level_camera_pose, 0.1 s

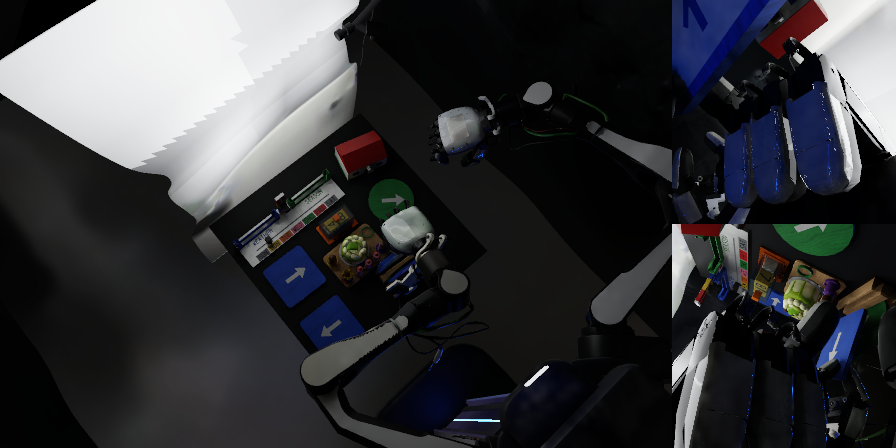R 267 1231 507, -4 79 -61, 100 1 -6, 25, tips 40 97 67, 43 46 72, 23 74 5, 38 72 -9, 49 71 -26. L 173 1245 329, 48 79 37, -60 0 80, 6, tips 35 -88 71, 34 -55 72, 17 -76 7, 31 -76 -4, 42 -79 -24. Camera 1392, 0 96 28, 100 0 0
R567808377496579439600501494025t500500500i500500500m500500500r500500500l500500500 L543811332548579537440500580006t500500500i500500500m500500500r500500500l500500500

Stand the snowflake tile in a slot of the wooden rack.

R567808377496579439600501494030i500501500 L545813333548580537440499580000
